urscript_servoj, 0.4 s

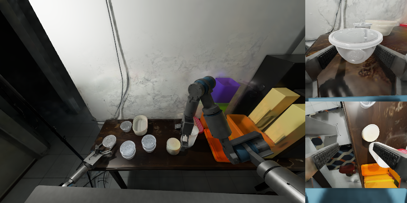R joints 158 -94 -115 -79 34 140 -40, 392 -145 252, 0 0 -100, 99 -16 0, 92. L joints -65 -74 103 -87 6 -18 -14, 518 380 30, 92 -31 -24, -33 -95 -1, 85. Torso joints 138. Base. Camera 49 -2 813, 80 5 -60, 4 -100 -2
servoj([2.7512, -1.6370, -2.0002, -1.3845, 0.6012, 2.4391, -0.6952]) # right
rq_move(5) # right
servoj([-1.1314, -1.2884, 1.8014, -1.5121, 0.1085, -0.3140, -0.2398]) # left
rq_move(24) # left
set_torso([0.138])
set_base([0.000, 0.000, 0.0000])

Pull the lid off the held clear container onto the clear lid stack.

rq_move(22) # right
servoj([-1.1172, -1.2798, 1.8007, -1.5657, 0.1087, -0.2810, -0.2490]) # left
rq_move(135) # left
set_base([0.000, 0.000, -0.0005])
